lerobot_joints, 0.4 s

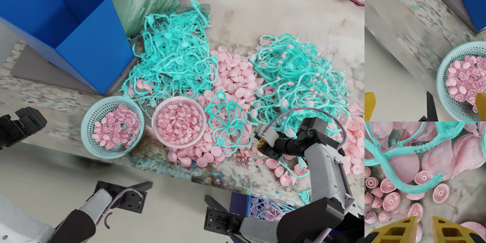R joints -21 104 71 -57 -22 -86, 324 -283 65, 14 37 -92, 91 -41 -3, 13. L joints 58 76 98 -85 6 10, 160 450 308, 33 32 -89, 72 -70 1, 94. Camera 151 3 752, 27 6 -96, 22 -98 0
{"right_j1.pos": -20.8, "right_j2.pos": 104.1, "right_j3.pos": 70.6, "right_j4.pos": -56.9, "right_j5.pos": -22.3, "right_j6.pos": -86.1, "right_grip.pos": 13, "left_j1.pos": 57.7, "left_j2.pos": 76.2, "left_j3.pos": 97.7, "left_j4.pos": -84.9, "left_j5.pos": 6.4, "left_j6.pos": 10.3, "left_grip.pos": 100}

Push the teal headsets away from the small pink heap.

{"right_j1.pos": -20.3, "right_j2.pos": 106.2, "right_j3.pos": 70.1, "right_j4.pos": -55.1, "right_j5.pos": -23.2, "right_j6.pos": -90.2, "right_grip.pos": 13, "left_j1.pos": 57.7, "left_j2.pos": 76.2, "left_j3.pos": 97.7, "left_j4.pos": -84.9, "left_j5.pos": 6.4, "left_j6.pos": 10.3, "left_grip.pos": 100}
